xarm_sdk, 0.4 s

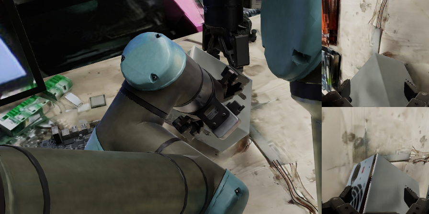R 611 -197 109, -40 7 -91, -90 -21 38, 88. L 518 -166 115, 36 -44 -82, -28 79 -55, 88. Camera -4 5 719, 68 -7 -73, -18 -98 -7
right.set_servo_cartesian([610.8, -197.1, 109.5, 157.3, 8.2, -80.4])
right.set_gripper_position(850)
left.set_servo_cartesian([518.1, -166.4, 115.3, -146.3, 9.2, -154.3])
left.set_gripper_position(850)

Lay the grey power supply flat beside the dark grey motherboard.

right.set_servo_cartesian([611.4, -193.4, 107.6, 155.7, 6.3, -78.5])
left.set_servo_cartesian([523.0, -166.3, 117.0, -144.9, 7.4, -152.7])
